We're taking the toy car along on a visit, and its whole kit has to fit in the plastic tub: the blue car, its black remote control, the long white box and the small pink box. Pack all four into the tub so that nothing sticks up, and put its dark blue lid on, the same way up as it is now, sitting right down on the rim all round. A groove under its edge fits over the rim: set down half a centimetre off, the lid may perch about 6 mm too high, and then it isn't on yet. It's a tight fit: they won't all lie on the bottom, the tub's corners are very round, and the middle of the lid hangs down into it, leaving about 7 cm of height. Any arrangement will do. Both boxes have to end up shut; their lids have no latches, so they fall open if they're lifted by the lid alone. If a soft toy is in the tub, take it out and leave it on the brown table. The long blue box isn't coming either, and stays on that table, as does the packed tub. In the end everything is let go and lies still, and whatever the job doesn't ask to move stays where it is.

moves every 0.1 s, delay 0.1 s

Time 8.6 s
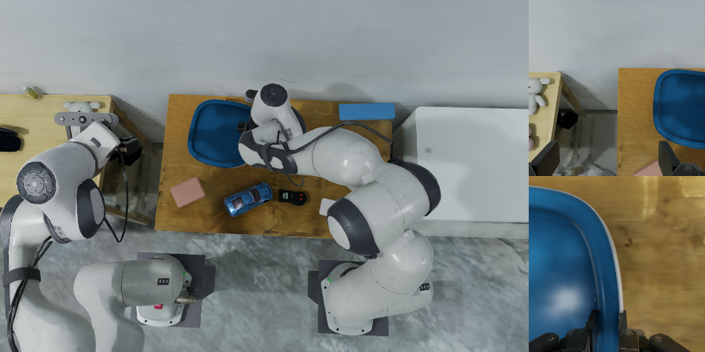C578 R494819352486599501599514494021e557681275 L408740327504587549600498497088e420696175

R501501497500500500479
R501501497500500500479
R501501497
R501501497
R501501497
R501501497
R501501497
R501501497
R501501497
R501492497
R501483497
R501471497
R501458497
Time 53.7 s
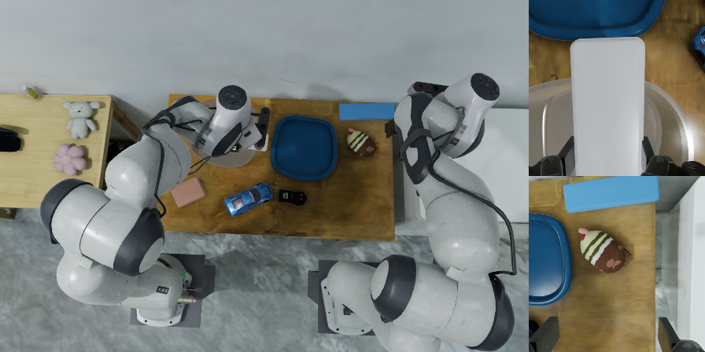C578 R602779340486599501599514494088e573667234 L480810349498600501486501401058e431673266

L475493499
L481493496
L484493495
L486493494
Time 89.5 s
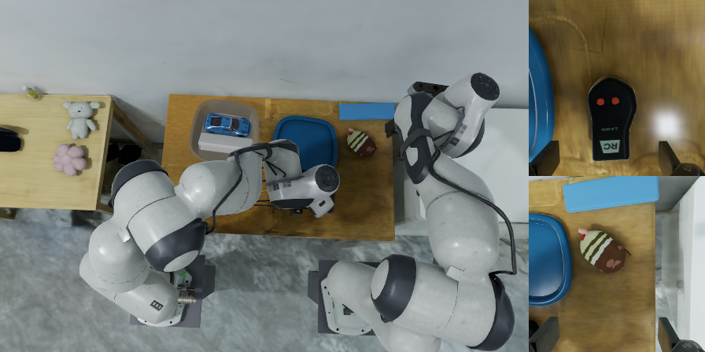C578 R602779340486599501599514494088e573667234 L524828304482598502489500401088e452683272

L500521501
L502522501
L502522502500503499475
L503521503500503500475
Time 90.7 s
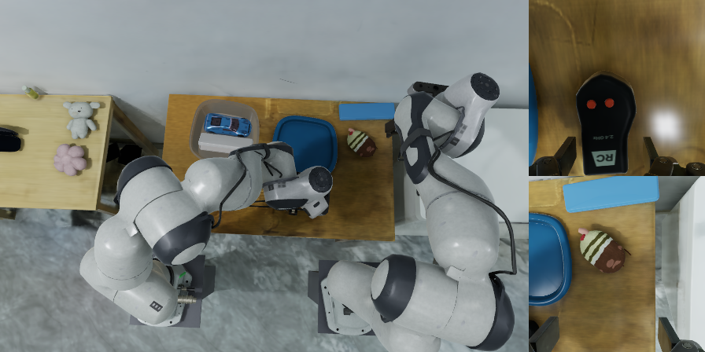C578 R602779340486599501599514494088e573667234 L521835304482598501488499401063e454685275

L505510503
L504510502500501500490
L504508502500500500490
L504504503500500500487
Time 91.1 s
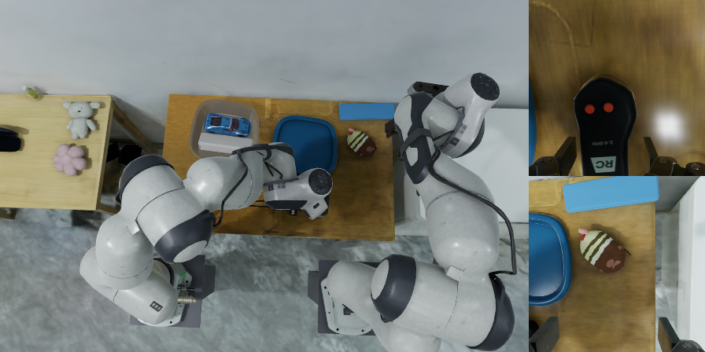C578 R602779340486599501599514494088e573667234 L522837303482598502487500401058e454686276

L504501504
L502499503500500500492
L500498502
L499499500500500500491
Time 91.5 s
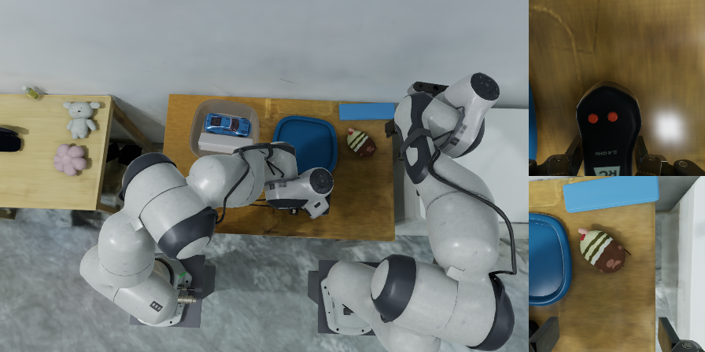C578 R602779340486599501599514494088e573667234 L523838304483598502487500401047e455687277

L498499500500500501495
L498499500500500501460
L497500499500500501460
L497500499500500501460
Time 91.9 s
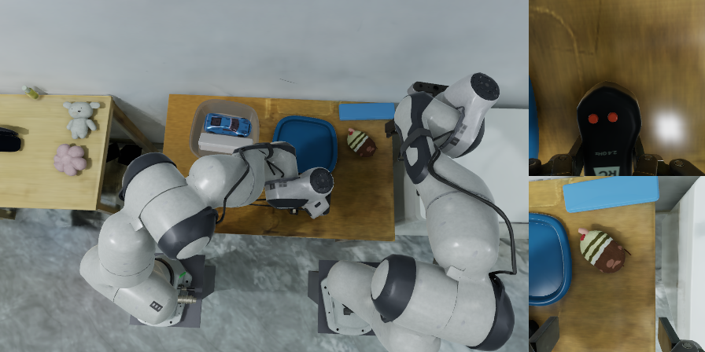C578 R602779340486599501599514494088e573667234 L523838304483598502487500401044e455687277

L497500499
L497500499
L497500499
L497500499
L498500499
L498500499
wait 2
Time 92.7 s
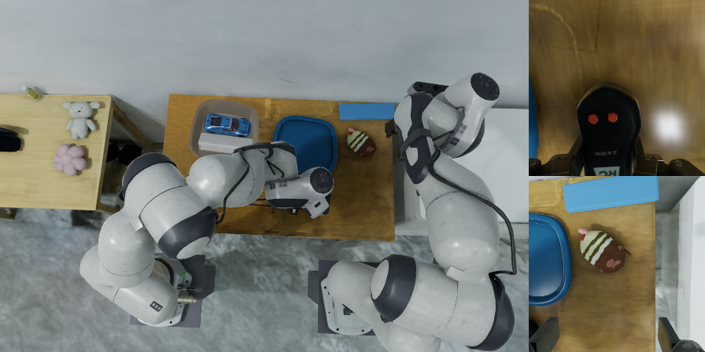C578 R602779340486599501599514494088e573667234 L523838305482598502487500401044e455687277

hold
L499490499
L499481499
L500466499500495499490
L502452499499490498490
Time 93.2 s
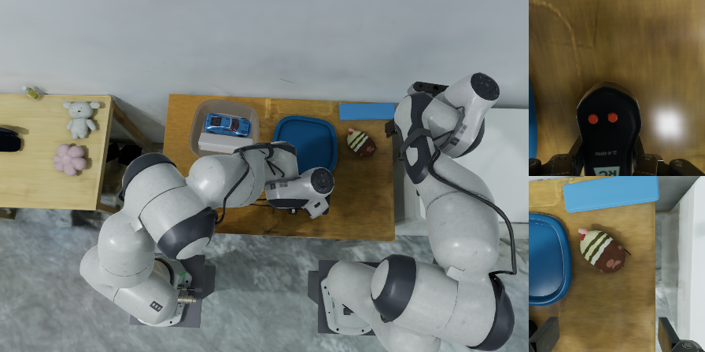C578 R602779340486599501599514494088e573667234 L522837304481598502488500401044e454686276

L502447500499483497490
L500447502499478497490
L495455506499475496490
L491463508498473496490
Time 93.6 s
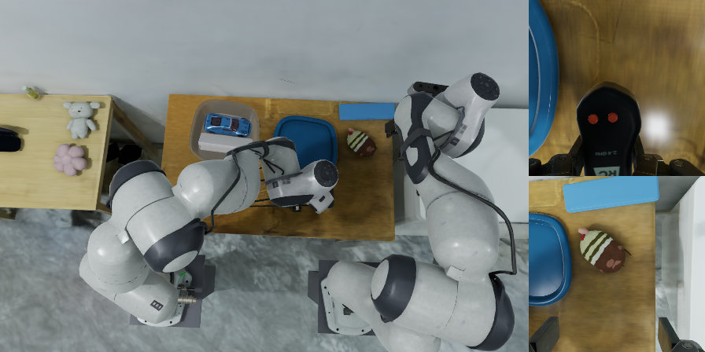C578 R602779340486599501599514494088e573667234 L522825305481598499503500400044e450682271

L484471514497472496490
L479475518497472496490
L473479524497473496490
L469482528498474496490
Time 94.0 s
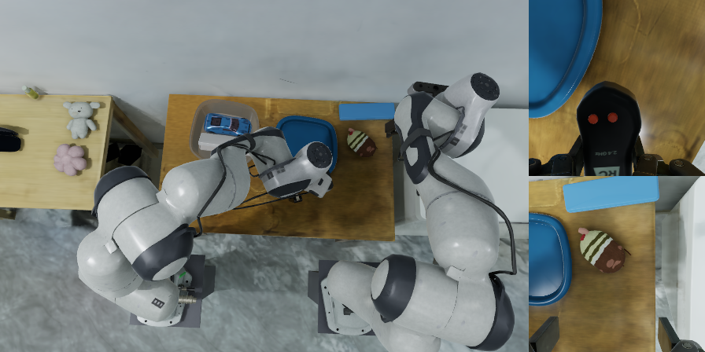C578 R602779340486599501599514494088e573667234 L518817310483598493529498404044e446678268

L475486521499480496490
L475487521499479496490
L475488521499477496490
L472487524499474495490
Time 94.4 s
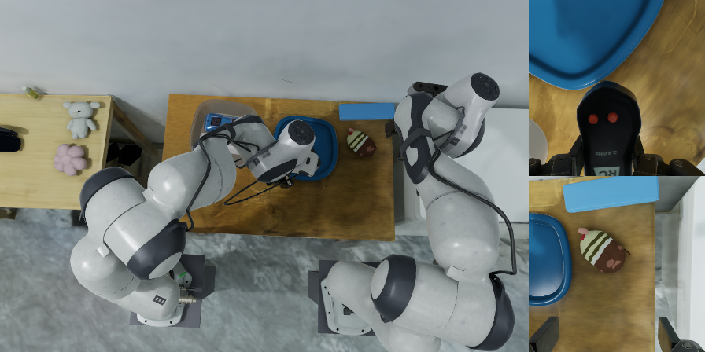C578 R602779340486599501599514494088e573667234 L509815319486598489549497413044e442677268

L469487528499473495490
L468486530499472495490
L468486530499472495490
L470486530499472496490
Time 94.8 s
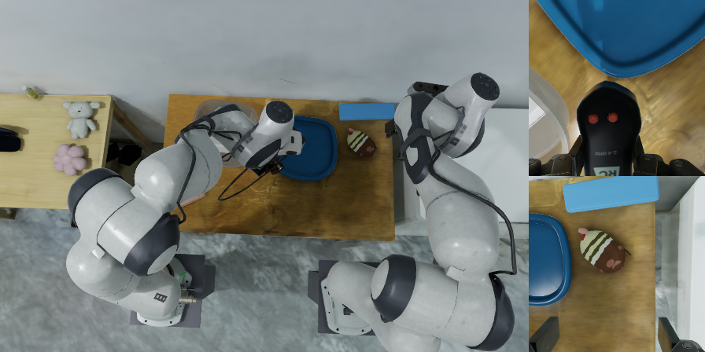C578 R602779340486599501599514494088e573667234 L499813328491598485570495429044e438676268

L470486529499472496490
L473486529499472495490
L477486528499474495490
L484487524499479495490
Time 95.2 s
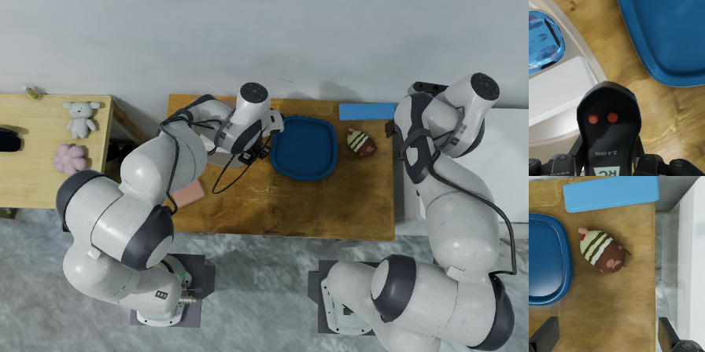C578 R602779340486599501599514494088e573667234 L488812337496598482587494450044e435675269

L488487520499483496490
L492488517499485496490
L495489515500487496490
L496490514500488495490
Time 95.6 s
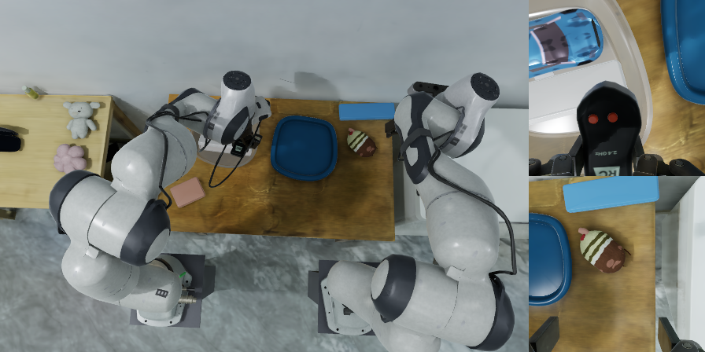C578 R602779340486599501599514494088e573667234 L482811342499598481594494465044e433675270

L498491513500490495490
L499491511500492495490
L500491511500493496490
L500491511500493496490
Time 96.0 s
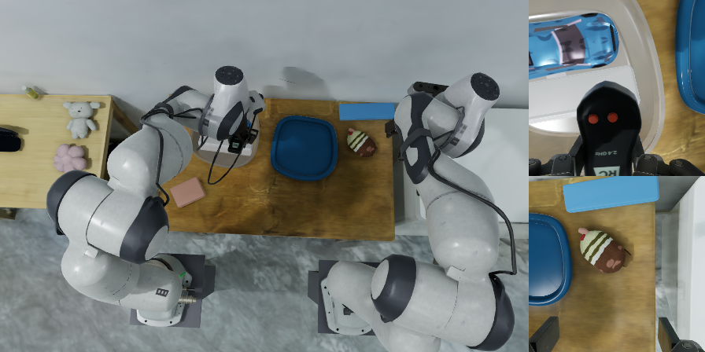C578 R602779340486599501599514494088e573667234 L480810345501598481596493473044e432675270

L500491511500492496490
L500492511500492495490
L502493509500494495490
L503493507500496495490
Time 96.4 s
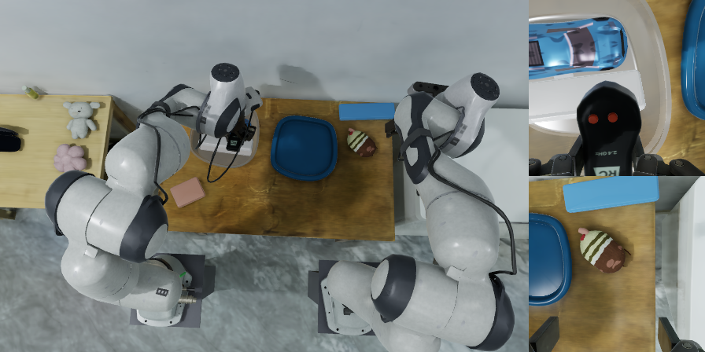C578 R602779340486599501599514494088e573667234 L478809347502598481597493478044e431675271

L505493506500497496490
L506493505500497496490
L506493505500498496490
L506494505500498496490
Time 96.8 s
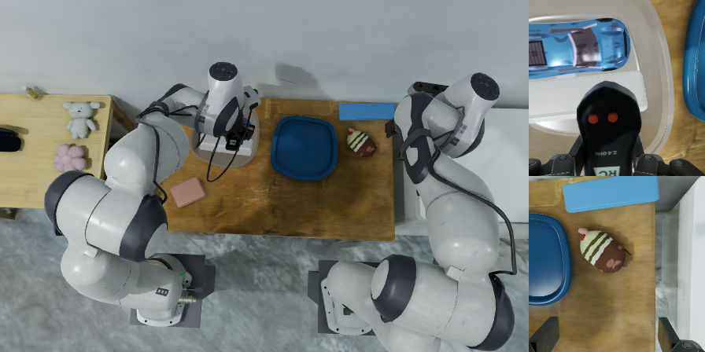C578 R602779340486599501599514494088e573667234 L478809347503598481598493479044e431675271

L504494505500498496490
L502496503
L500498502
hold
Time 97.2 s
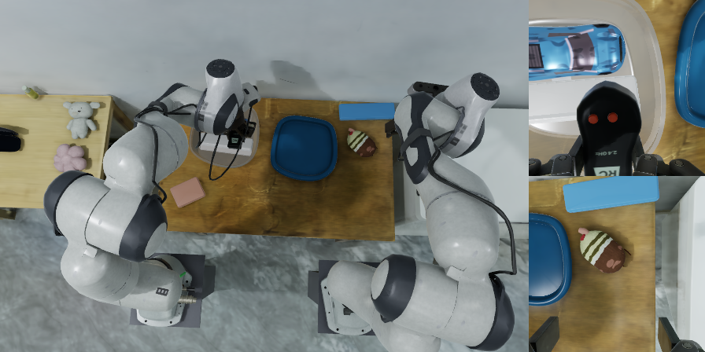C578 R602779340486599501599514494088e573667234 L479808348507598481598490482044e431675271

hold
hold
hold
hold
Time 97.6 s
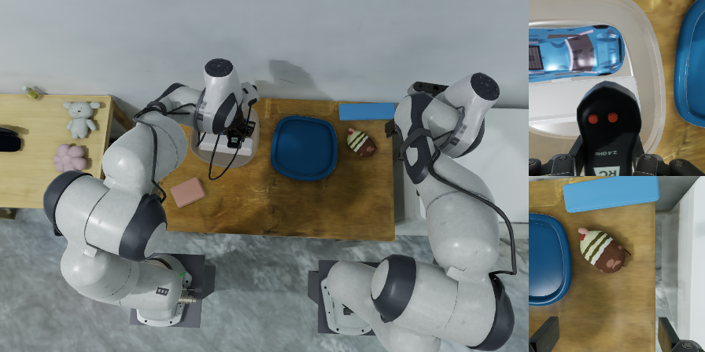C578 R602779340486599501599514494088e573667234 L479808348507598481598489481044e431675271

L500509498
L500518497
L501532497
L503541498
L504541499
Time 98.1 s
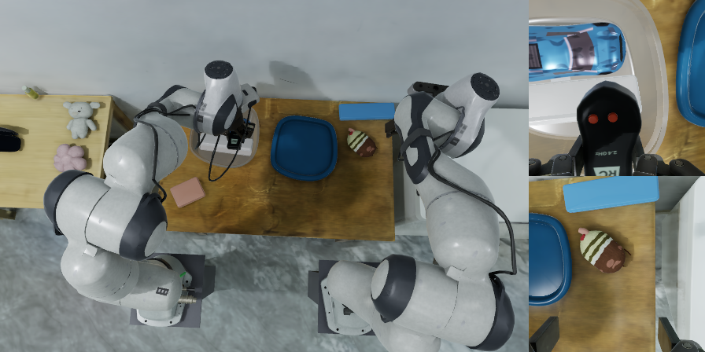C578 R602779340486599501599514494088e573667234 L479810348507598481598489481044e431676272

L505539500
L505533501
L505525501
L504522501
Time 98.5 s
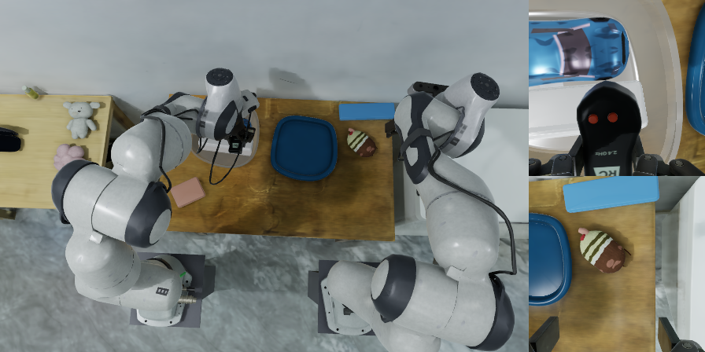C578 R602779340486599501599514494088e573667234 L479820347508598480598488482044e432679277

L504520502
L503519502
L503519502
L503519502
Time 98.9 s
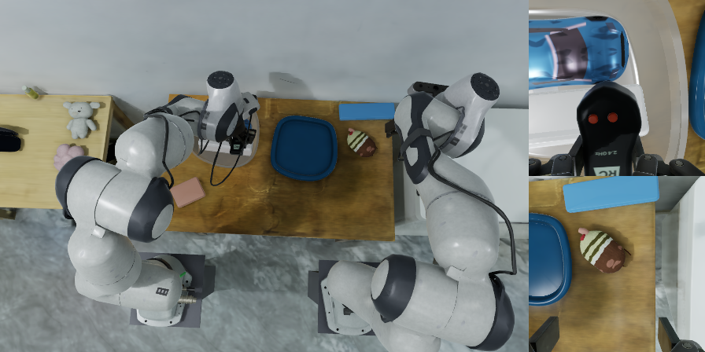C578 R602779340486599501599514494088e573667234 L480823347509598480598488482044e433680279

L502517502
L502516502
L502516503
L502514503502501502490
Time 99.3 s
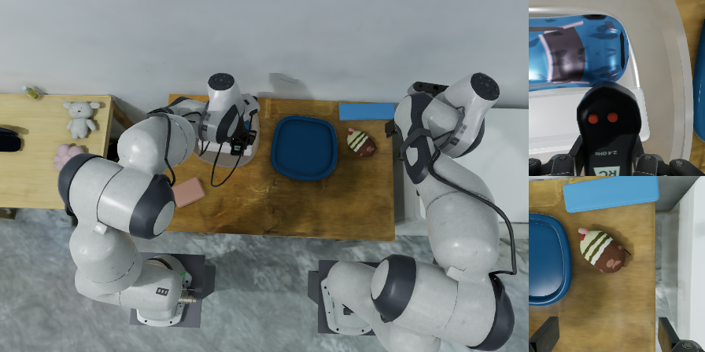C578 R602779340486599501599514494088e573667234 L480826347509597480598487483044e433681281

L501513503502501502490
L501511503502501502490
L501510503501501502490
L501510503501501503490
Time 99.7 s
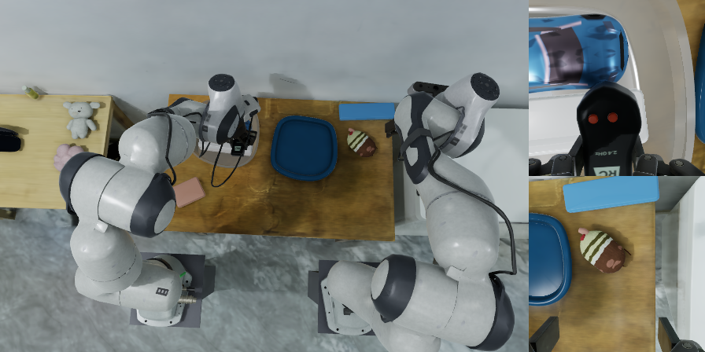C578 R602779340486599501599514494088e573667234 L481827347509597480598487483044e433682281

L501510503501501503490
L501509503502501502514
L501507503501500502509
L500504503501500501509
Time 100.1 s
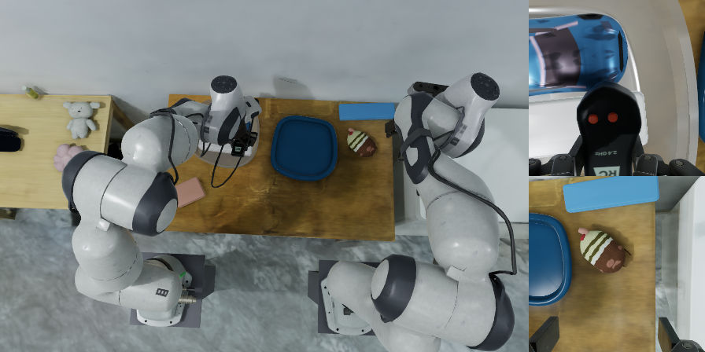C578 R602779340486599501599514494088e573667234 L481829347508598480597488481046e434682282

L499501502
L499499502
hold
hold
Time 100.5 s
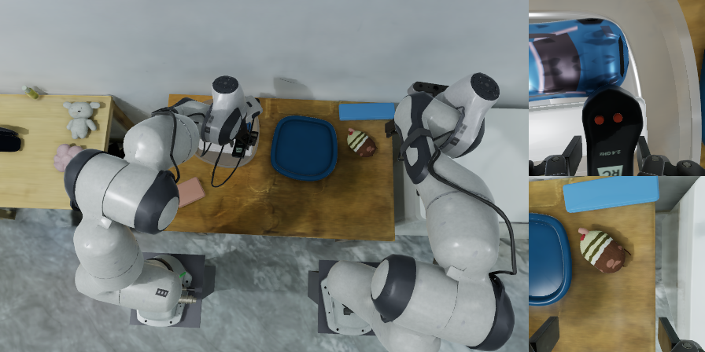C578 R602779340486599501599514494088e573667234 L481829348507598481598489481053e434683283

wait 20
L499490499
L498481500
L496464500
L494450499
L488449492500503500535
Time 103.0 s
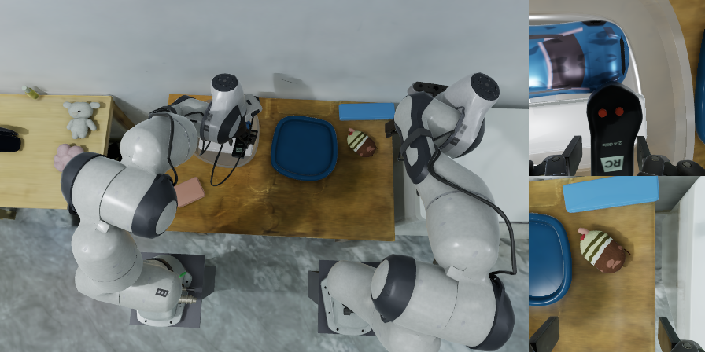C578 R602779340486599501599514494088e573667234 L480825348506598481598490481053e434681280

L482453485500507500535
L475472474500513500534
L469490467500518500521
L472501468500517500509
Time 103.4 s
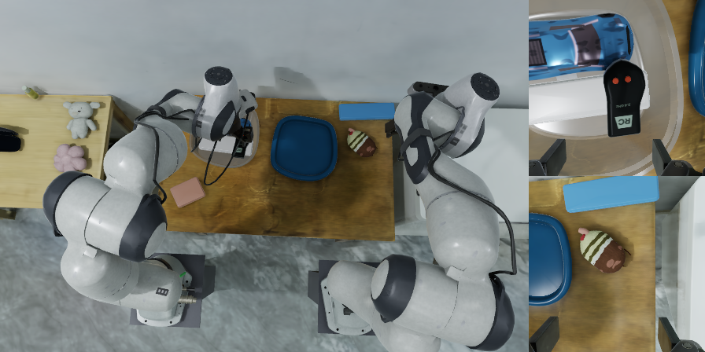C578 R602779340486599501599514494088e573667234 L475812345504598482596492474083e431675270

L470507468501519501500
L470508470502520501500
L473506474502519500500
L472505473503519500500
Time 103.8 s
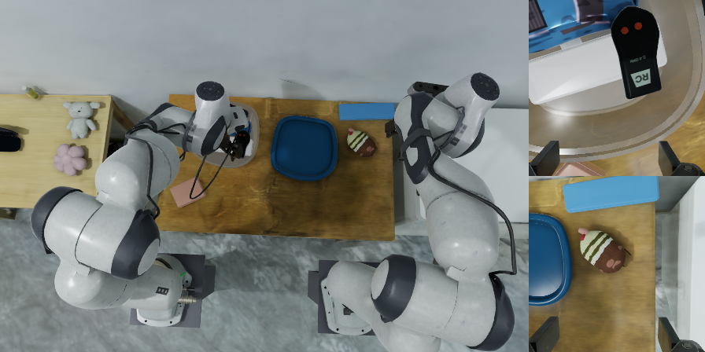C578 R602779340486599501599514494088e573667234 L465814334499598480590493458088e429672262

L469504473503520500500
L472503476503518500500
L470503474503519501500
L469503474503519501500
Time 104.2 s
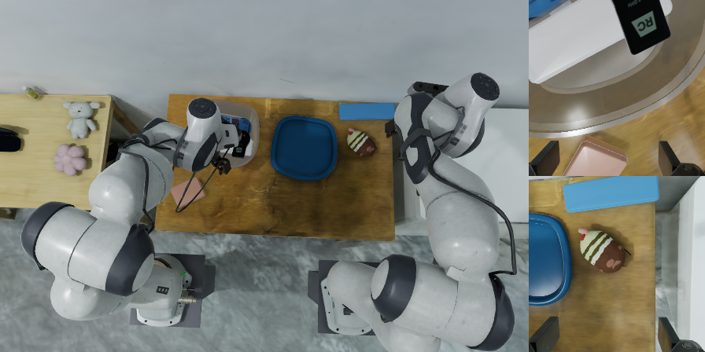C578 R602779340486599501599514494088e573667234 L457816325494598482581494442088e427670255

L470503475503518500500
L470505475503519500500
L471506477504518500500
L473507480504517500500
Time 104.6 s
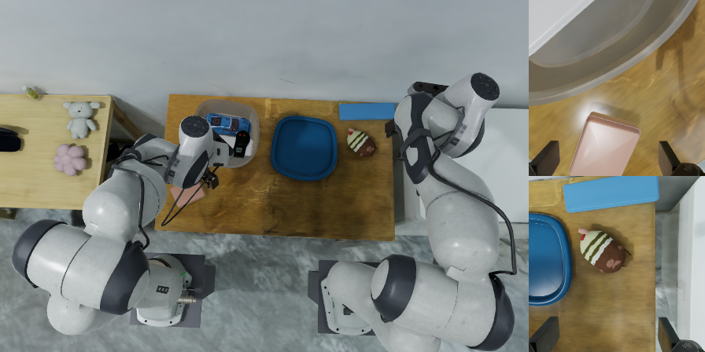C578 R602779340486599501599514494088e573667234 L448819316489598484570496429088e426668248

L480505486503514499500
L485505491503513499500
L488506496502513499500
L491507499502512500500
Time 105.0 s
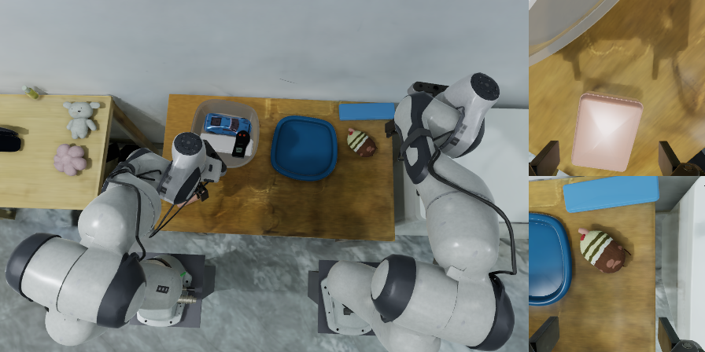C578 R602779340486599501599514494088e573667234 L442822310487598487560498420088e425668244

L492507500502511500500
L494506501502510499500
L496505503502508499500
L497505504501508499500
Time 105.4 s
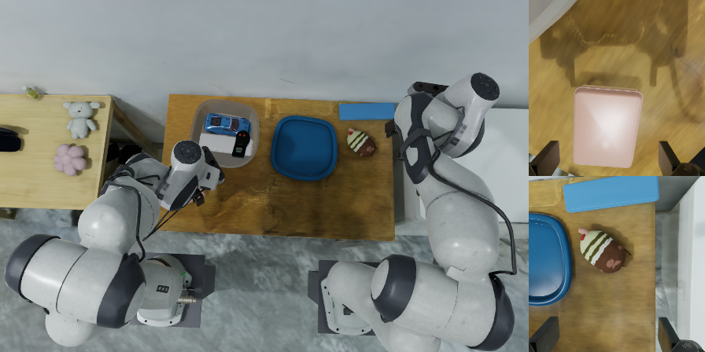C578 R602779340486599501599514494088e573667234 L439824308484598489552499415088e425668243

L498506505501508499500
L499508506501509499500
L501507506501507499500
L502507506500505498500
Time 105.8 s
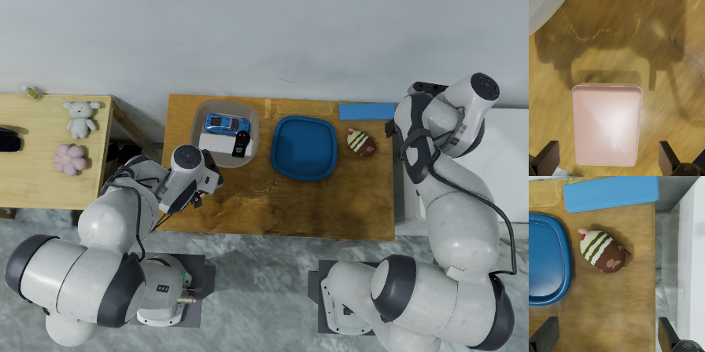C578 R602779340486599501599514494088e573667234 L438825307483598492547501412088e425668243

L503505506500503498500
L503504507500502498500
L503504507
L502504506
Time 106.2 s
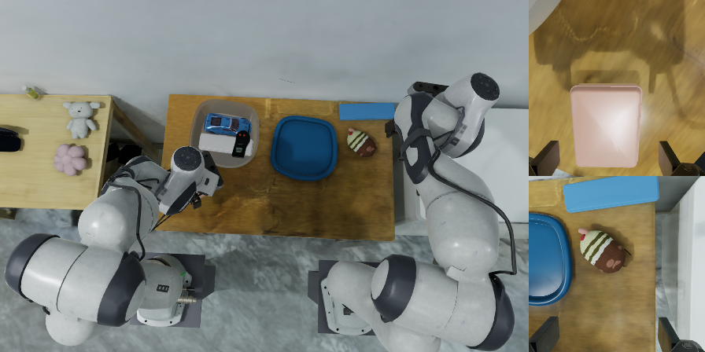C578 R602779340486599501599514494088e573667234 L438826307483598492545501411088e425668244

L502504505
L501503504
L501501504
L501500504
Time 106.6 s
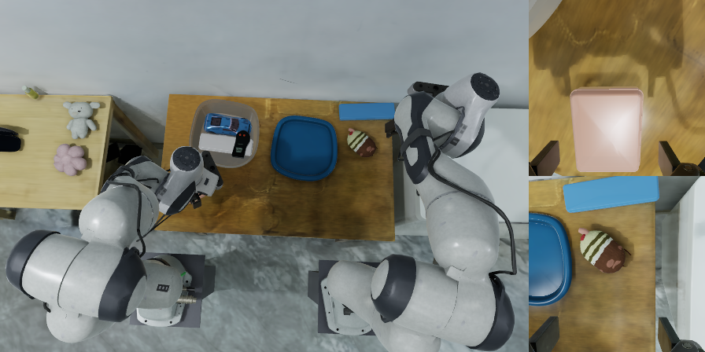C578 R602779340486599501599514494088e573667234 L438827308484598493544500410088e425668246

L501499504
L500499502
hold
hold
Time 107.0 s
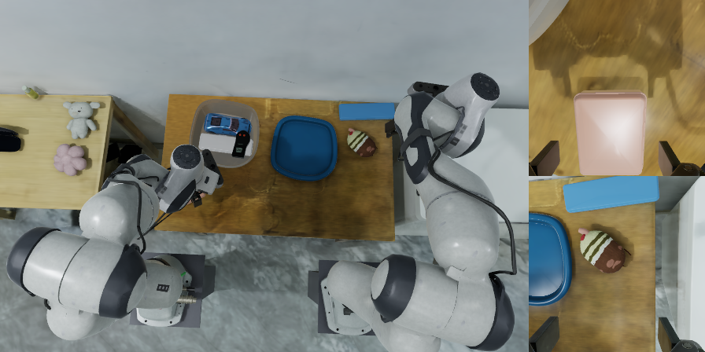C578 R602779340486599501599514494088e573667234 L439827309484599493544500410088e425668247

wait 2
L498504498
L496510498
L495514497
L495518497
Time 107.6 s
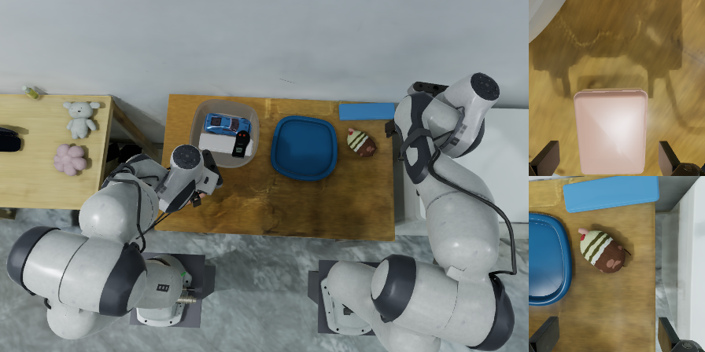C578 R602779340486599501599514494088e573667234 L438828309484598493543500410088e425668248

L497517497
L499515497
L501513498
L501511499
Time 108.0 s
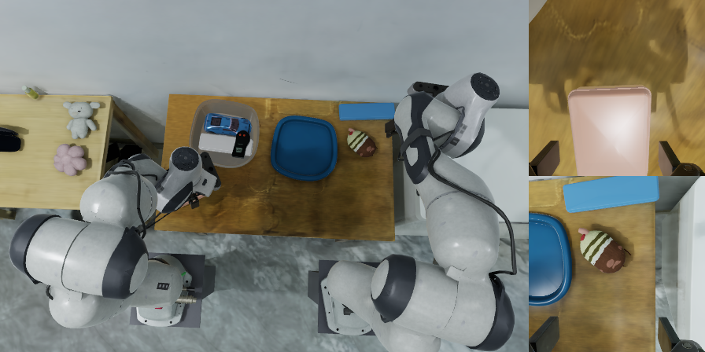C578 R602779340486599501599514494088e573667234 L436832308484598492542500409088e425669254

L501510500
L501510501
L501510501
L502510501
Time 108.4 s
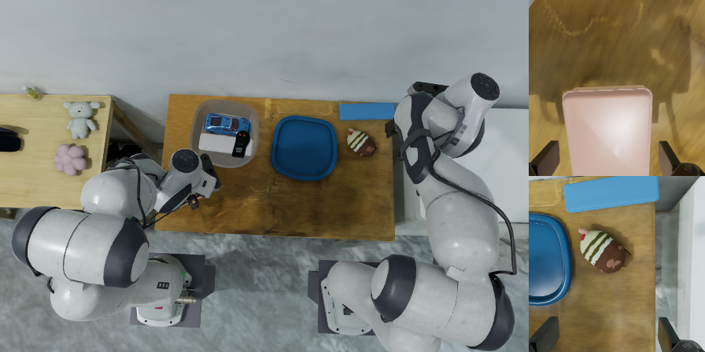C578 R602779340486599501599514494088e573667234 L435835308483598492542500409088e424670257

L502511501
L502511500
L502510500
L503508500
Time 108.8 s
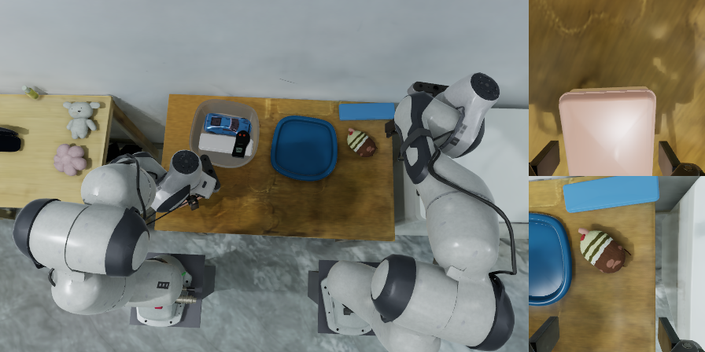C578 R602779340486599501599514494088e573667234 L435838308483598492542500409088e424671261

L503506501
L503504501
L503503501
L503502501
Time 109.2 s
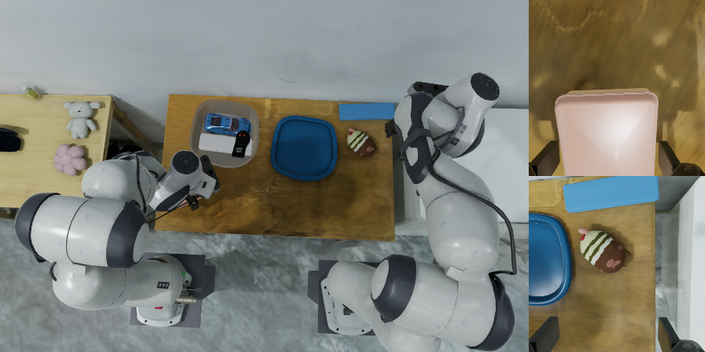C578 R602779340486599501599514494088e573667234 L435839307483598492542499409088e424672264

L504502501
L504502501
L504501500
L503501500
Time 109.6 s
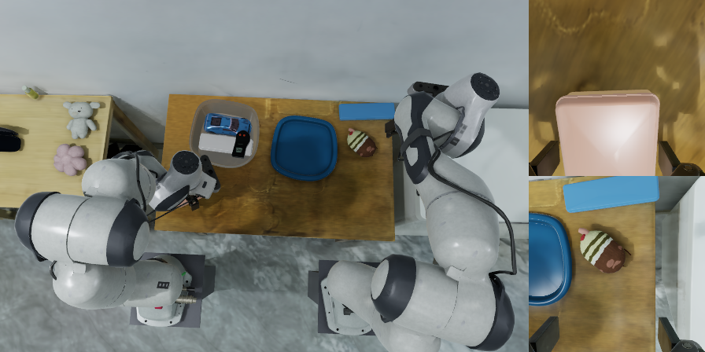C578 R602779340486599501599514494088e573667234 L435839308484598492543500410088e424672265

L502501500500499499494
L501501499500500500494
L500501499500500500490
hold
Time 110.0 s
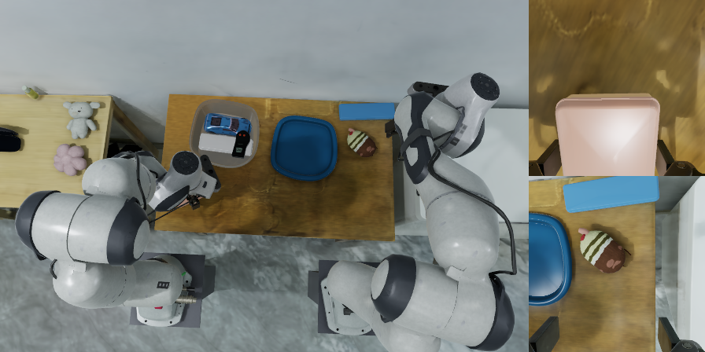C578 R602779340486599501599514494088e573667234 L435840308484598492544500410081e424672265

L501500500500500500491
L500500500500500500495
L500500500500500500460
L500500500500500500460
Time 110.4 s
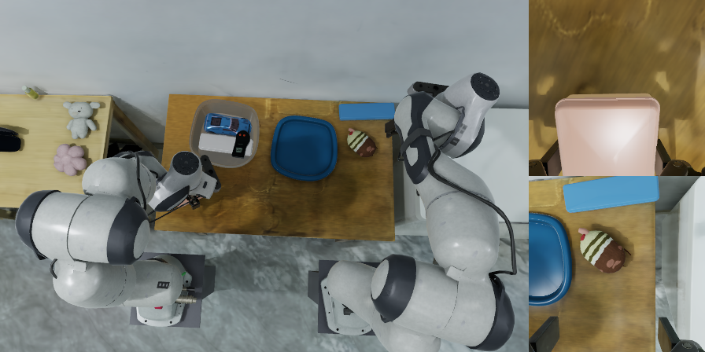C578 R602779340486599501599514494088e573667234 L435840308484598492544500410078e424672265

L500500500500500500460
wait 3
L500492500
L500484500
L500472500500501500490
L499461499500503501490
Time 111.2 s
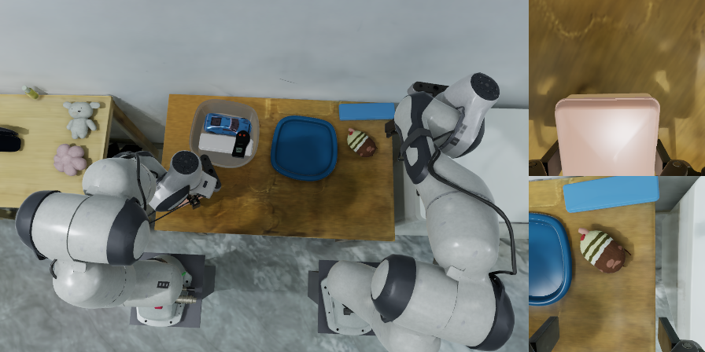C578 R602779340486599501599514494088e573667234 L436839308485599492545499411077e424672264

L497445500501508501490
L497432499501512501490
L505425506502517501490
L513423513502520500490
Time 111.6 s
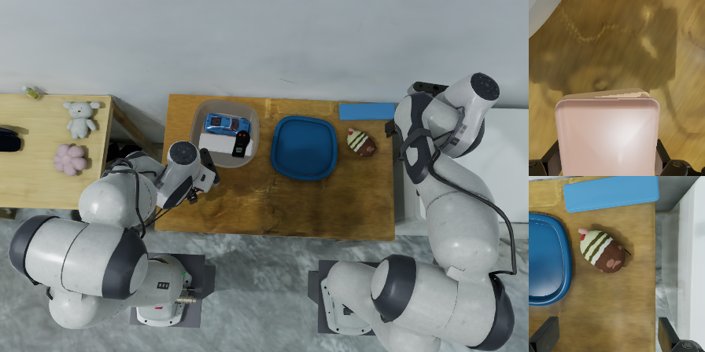C578 R602779340486599501599514494088e573667234 L435828311484598491539498408077e424669250

L521438521502519499490
L526454528500516498490
L529469531499514497490
L523484520497510497490
